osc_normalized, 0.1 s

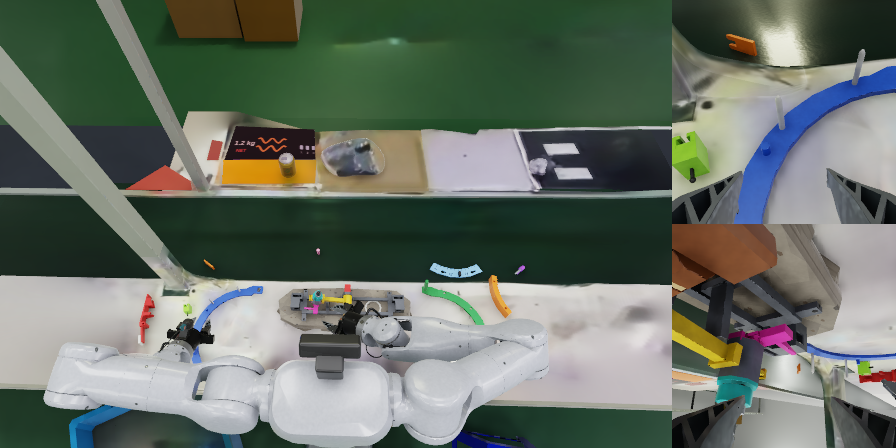R 283 32 141, 41 73 -55, -87 50 1, 45. L 276 445 69, 78 -2 -63, -8 -99 -7, 45. Camera -124 -32 1317, 53 4 -85, 3 -100 -2

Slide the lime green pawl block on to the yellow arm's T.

[0.000, 0.000, 0.000, 0.000, 0.000, 0.000, -0.10, -0.007, 0.031, -0.005, -0.006, -0.020, 0.047, -0.12]
